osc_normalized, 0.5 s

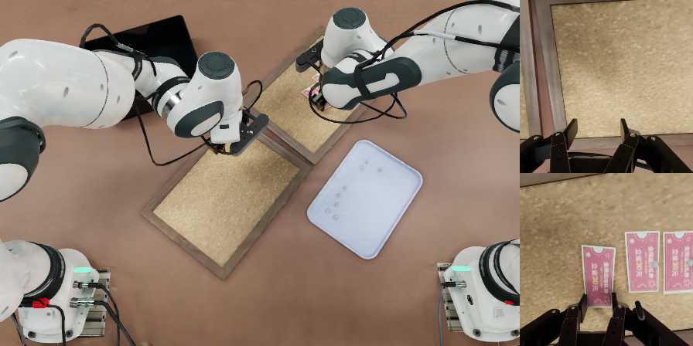R 493 -172 22, -1 0 -100, 65 -76 0, 39. L 352 106 65, 0 1 -100, -75 66 1, 65. Camera -91 12 1038, 34 1 -94, 0 -100 -1

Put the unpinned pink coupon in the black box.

[-0.177, 0.410, -0.058, 0.008, -0.008, 0.146, 1.00, 0.000, 0.000, 0.000, 0.000, 0.000, 0.000, -0.45]
